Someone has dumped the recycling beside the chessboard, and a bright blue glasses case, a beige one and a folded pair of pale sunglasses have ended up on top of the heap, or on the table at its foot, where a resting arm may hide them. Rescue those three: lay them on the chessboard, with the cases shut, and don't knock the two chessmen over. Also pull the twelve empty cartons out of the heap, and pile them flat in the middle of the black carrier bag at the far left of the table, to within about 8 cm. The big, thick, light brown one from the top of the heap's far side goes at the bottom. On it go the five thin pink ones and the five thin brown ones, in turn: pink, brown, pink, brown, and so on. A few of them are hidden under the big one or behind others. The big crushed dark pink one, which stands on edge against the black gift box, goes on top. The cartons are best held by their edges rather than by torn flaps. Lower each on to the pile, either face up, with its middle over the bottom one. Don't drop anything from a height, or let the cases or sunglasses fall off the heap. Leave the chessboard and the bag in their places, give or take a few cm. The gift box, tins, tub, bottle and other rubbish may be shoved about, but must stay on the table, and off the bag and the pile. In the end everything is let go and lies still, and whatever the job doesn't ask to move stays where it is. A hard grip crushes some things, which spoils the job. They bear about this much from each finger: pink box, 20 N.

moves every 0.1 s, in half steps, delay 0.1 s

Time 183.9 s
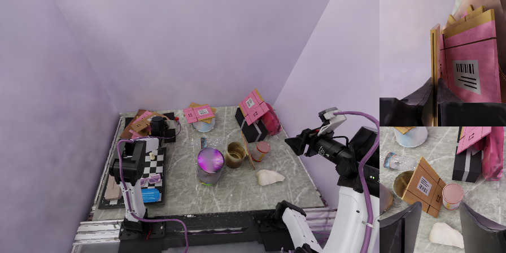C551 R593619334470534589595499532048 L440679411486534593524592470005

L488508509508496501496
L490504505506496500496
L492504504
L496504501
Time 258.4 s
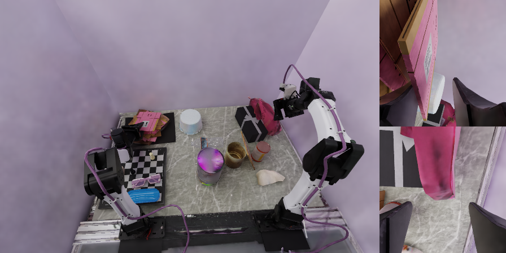C551 R617654391492581558597492524071 L425676396506529595500404529040

L500514513460500505500
L500502500459502507500
L502498482461502507500
L508494448468504506500
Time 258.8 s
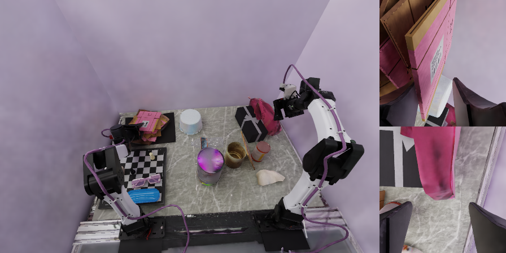C551 R617654391492581558597492524071 L423679397505545589499411545040

L512474426479504505500
L535440430491506507500
L558428432495506507500
L589420447494510506500
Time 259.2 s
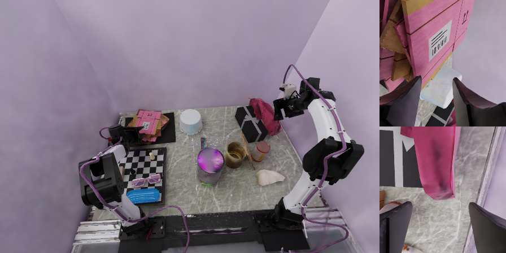C551 R617654391492581558597492524071 L426674388504551586501414551040

L615420456491512507500
L632424456487516506500
L628420456485514505500
L603418460487512506500
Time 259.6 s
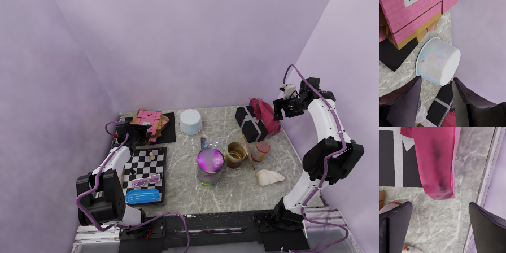C551 R617654391492581558597492524071 L446664382511554583509416553040

L585420464490510509500
L577430463490510509500
L552450467491506507500
L556452467493508508500
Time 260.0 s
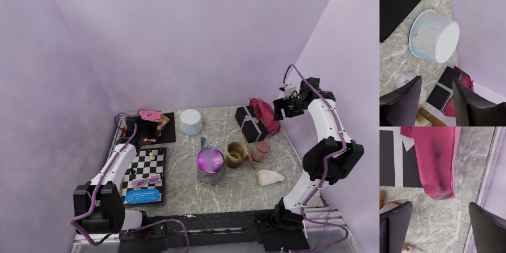C551 R617654391492581558597492524071 L459656379516557580516418555040

L559448466493510508500
L572438464494512511500
L562438469497510508500
L563442467499512510500
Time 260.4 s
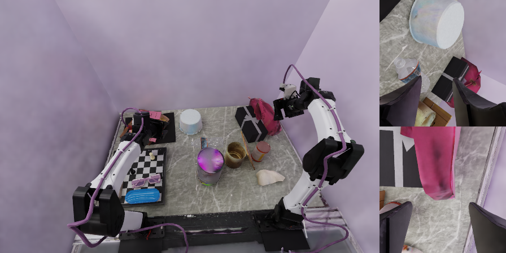C551 R617654391492581558597492524071 L470651376519560577523421556040

L561454464496512511500
L573450462495516513500
L560454468496514511500
L561466471495514513500
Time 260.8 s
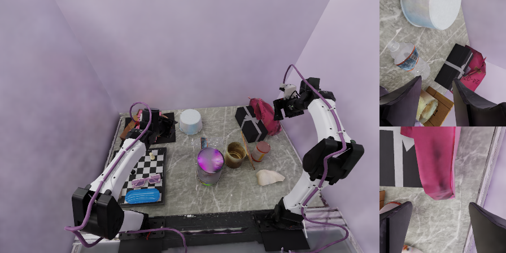C551 R617654391492581558597492524071 L481645372524561575530422554040

L561484471490514516500
L575492469489518519500
L563490471492518516500
L561490471494518517500
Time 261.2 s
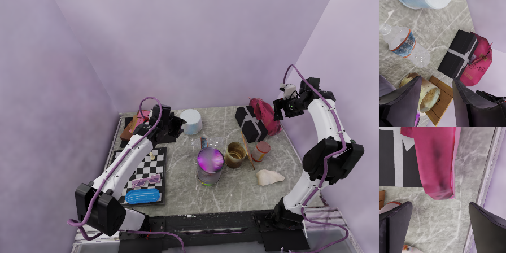C551 R617654390492581558597492524071 L492644370528565571539425554040

L561492471495518520500
L574492471496522522500
L562492473498520518500
L561498471497520520500
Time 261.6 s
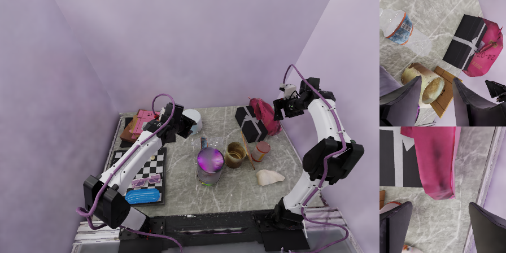C551 R617654390492581558597492524071 L504644367531567567548428550040

L557502471497520520500
L572502470498522523500
L559500470500520519500
L560504468499520521500
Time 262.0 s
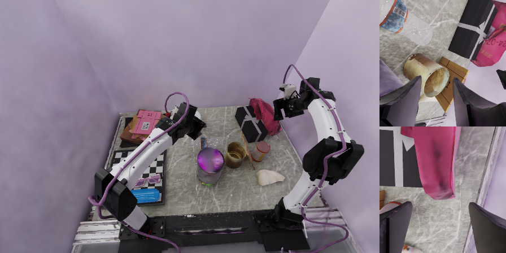C551 R617654390492581558597492524071 L515646364533570563557432546040

L556506469501520522500
L568506471502522524500
L552506472502520520500
L556510467502522520500
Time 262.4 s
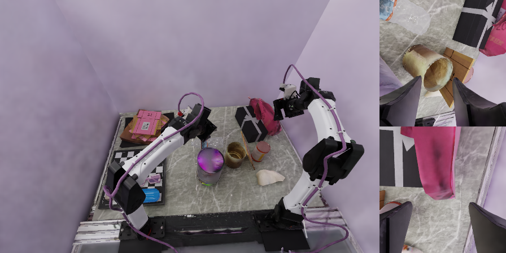C551 R617654390492581558597492524071 L526648361535573559566436540040

L553510466503520520500
L565508466505524523500
L551504469506520519500
L554510462503522520500
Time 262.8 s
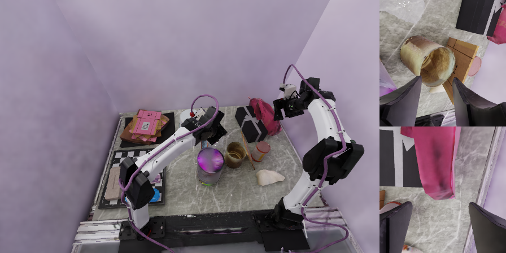C551 R617654390492581558597492524071 L537651358536574556573440532040

L549512462505520521500
L562512463507522522500
L545508469506518519500
L549514458505522521500
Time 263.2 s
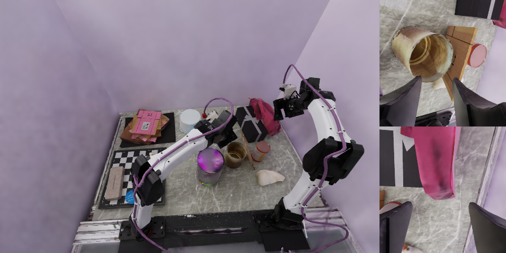C551 R617654390492581558597492524071 L547655353538576554579444524040

L544512458507520522500
L545508463510520520500
L540510465508518520500
L521504469505514517500
